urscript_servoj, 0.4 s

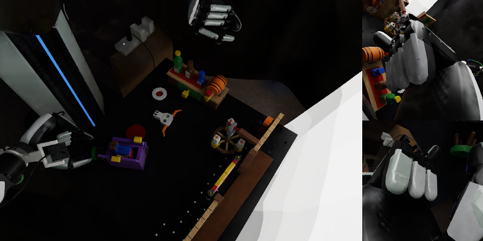R joints -65 -46 59 -79 73 -109, 280 -162 53, 38 33 -86, 66 -75 0, 42, tips 38 105 71, 39 39 77, 24 75 5, 40 72 -8, 55 71 -20. L joints 61 -22 49 -151 65 -79, 435 271 213, 73 9 -68, 21 -97 10, 29, tips 17 -100 81, 18 -44 82, 14 -73 18, 31 -74 7, 48 -74 -3. Camera 628 -214 665, -28 38 -88, 80 59 0
servoj([-1.1430, -0.8090, 1.0271, -1.3737, 1.2800, -1.9009]) # right
rq_move(143) # right
set_thumb([0.038, 0.105, 0.071]) # right
set_index([0.039, 0.039, 0.077]) # right
set_middle([0.024, 0.075, 0.005]) # right
set_ring([0.040, 0.072, -0.008]) # right
set_little([0.055, 0.071, -0.020]) # right
servoj([1.0714, -0.3912, 0.8566, -2.6283, 1.1364, -1.3815]) # left
rq_move(176) # left
set_thumb([0.017, -0.100, 0.081]) # left
set_index([0.018, -0.044, 0.082]) # left
set_middle([0.014, -0.073, 0.018]) # left
set_ring([0.031, -0.074, 0.007]) # left
set_little([0.048, -0.074, -0.003]) # left

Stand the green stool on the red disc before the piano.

servoj([-1.1318, -0.8879, 1.1032, -1.3880, 1.2889, -1.8968]) # right
rq_move(124) # right
rq_move(160) # left
